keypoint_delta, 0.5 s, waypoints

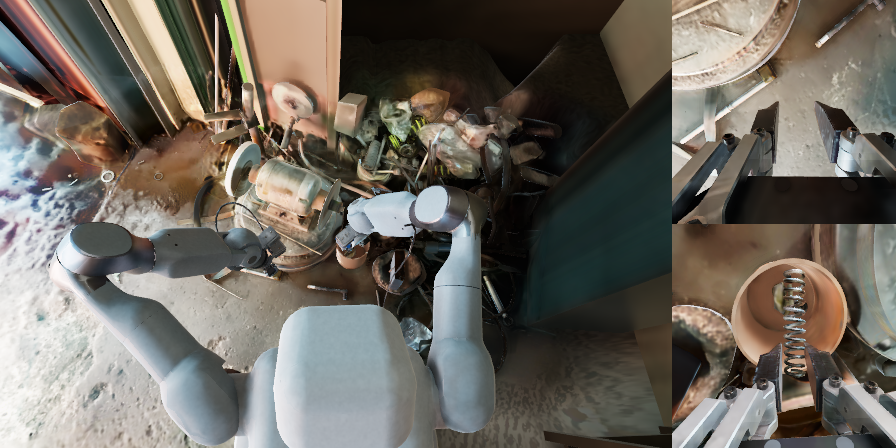R 93 1321 507, -2 99 14, -65 -12 75, 19. L -183 1234 374, 13 99 11, 67 0 -74, 29. Camera 1503, 2 92 40, 100 -2 0

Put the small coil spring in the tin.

R496569520484498513507503485 L500500500503500497497500503
